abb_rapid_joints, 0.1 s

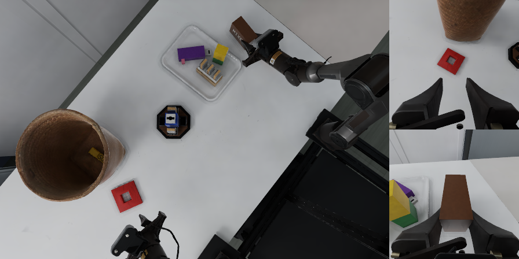R joints -5 110 -34 2 -43 1, 429 -375 70, 86 -18 -49, -20 -98 1, 41. L joints 5 73 -44 -7 30 6, 323 323 173, 57 3 -82, 4 -100 -1, 42. Camera 335 44 938, 5 -6 -100, -77 -64 0
T_ROB_R: MoveAbsJ [-5.3,110.4,-34.2,2.2,-42.6,0.7], vmax, fine, tool0;
T_ROB_R: g_MoveTo 40.7;
T_ROB_L: MoveAbsJ [5.3,73.3,-43.8,-7.2,30.0,5.5], vmax, fine, tool0;
T_ROB_L: g_MoveTo 42.3;

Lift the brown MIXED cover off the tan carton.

T_ROB_R: MoveAbsJ [-5.7,111.6,-33.4,1.3,-44.3,1.4], vmax, fine, tool0;
T_ROB_R: g_MoveTo 0.0;
T_ROB_L: g_MoveTo 42.4;
